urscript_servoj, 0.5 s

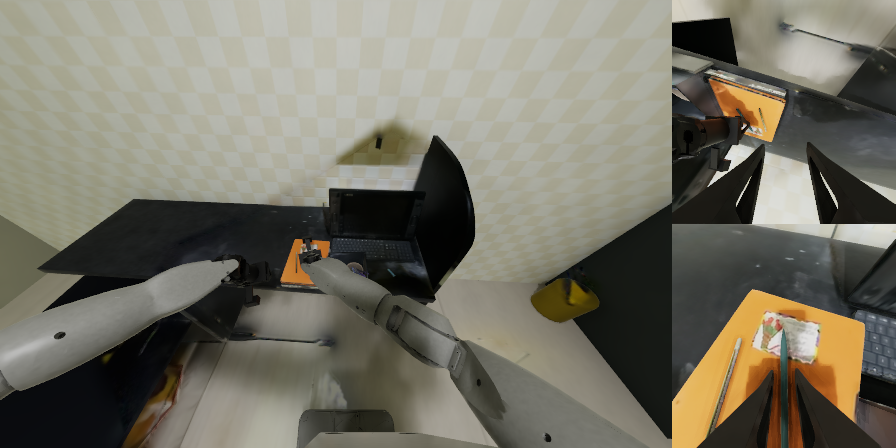R joints -42 3 66 48 -61 -22 -32, 717 187 77, 69 19 -70, 27 -96 0, 25. L joints 48 73 -77 -108 -60 -24 39, 534 333 195, 41 -13 -90, -13 97 -20, 49. Torso joints -100. Base. Camera 156 59 844, 72 0 -70, 0 -100 0
servoj([-0.7253, 0.0442, 1.1462, 0.8306, -1.0611, -0.3815, -0.5663]) # right
rq_move(185) # right
servoj([0.8345, 1.2706, -1.3364, -1.8812, -1.0412, -0.4176, 0.6754]) # left
rq_move(115) # left
set_torso([-0.100])
set_base([0.000, 0.000, 0.0000])

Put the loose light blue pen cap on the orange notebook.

servoj([-0.7225, -0.0200, 1.1086, 1.0352, -1.0861, -0.4765, -0.6570]) # right
rq_move(170) # right
rq_move(113) # left
set_base([0.000, 0.000, 0.0001])
